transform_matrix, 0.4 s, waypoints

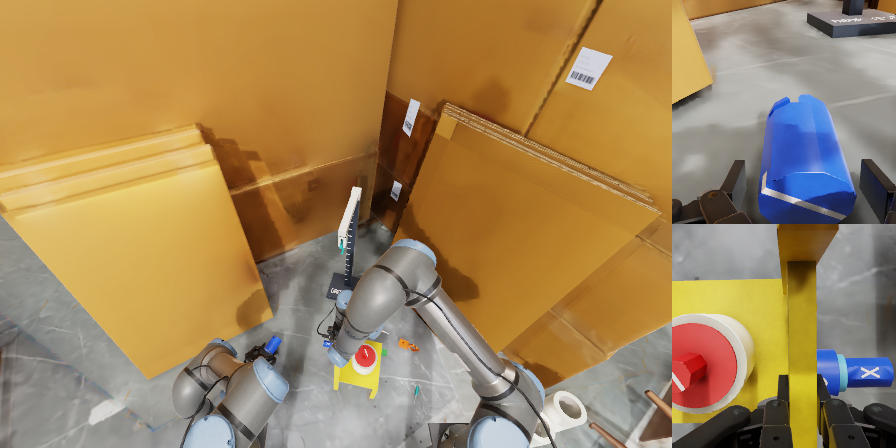R 416 5 335, -14 3 -99, 21 98 0, 18. L 505 373 25, 82 -45 -35, -48 -87 0, 77. Camera -73 52 1576, 70 -1 -72, 0 -100 2
right matrix: -0.969 0.208 -0.136 0.416 0.206 0.978 0.029 0.005 0.139 0.001 -0.990 0.335; gripper: 0.018
left matrix: 0.311 -0.484 0.818 0.505 -0.171 -0.875 -0.453 0.373 0.935 0.001 -0.355 0.025; gripper: 0.077

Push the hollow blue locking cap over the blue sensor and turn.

right matrix: -0.969 0.206 -0.133 0.416 0.204 0.978 0.028 0.005 0.136 0.000 -0.991 0.335; gripper: 0.000
left matrix: 0.310 -0.484 0.818 0.506 -0.172 -0.875 -0.453 0.374 0.935 -0.001 -0.354 0.026; gripper: 0.015
